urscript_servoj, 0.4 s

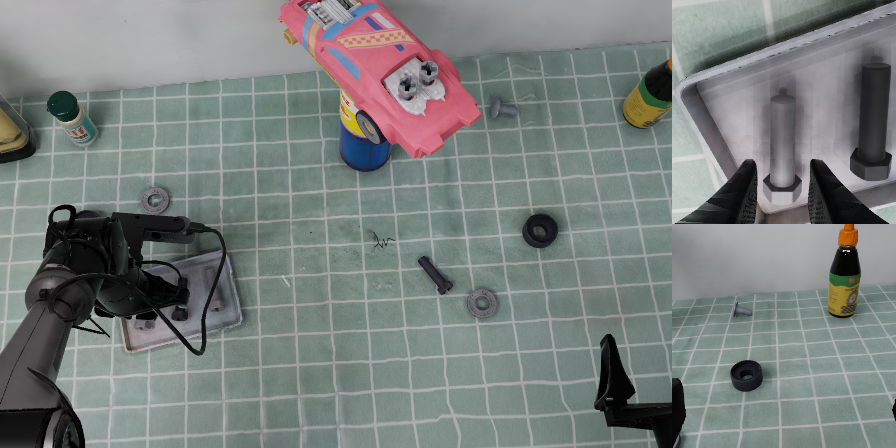R joints -4 0 2 -3 17 6, 183 -303 169, 96 -5 -27, -7 -100 -5, 100. L joints -3 108 -62 -2 52 9, 309 275 35, -8 1 -100, -19 -98 0, 23. Camera 91 49 953, 32 -3 -95, -10 -100 0
servoj([-0.0636, -0.0047, 0.0277, -0.0442, 0.2988, 0.1111]) # right
rq_move(0) # right
servoj([-0.0469, 1.8887, -1.0759, -0.0431, 0.8996, 0.1584]) # left
rq_move(196) # left

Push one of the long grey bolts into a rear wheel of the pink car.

servoj([-0.0488, 1.9227, -1.0311, -0.0395, 0.8096, 0.1545]) # left
rq_move(197) # left
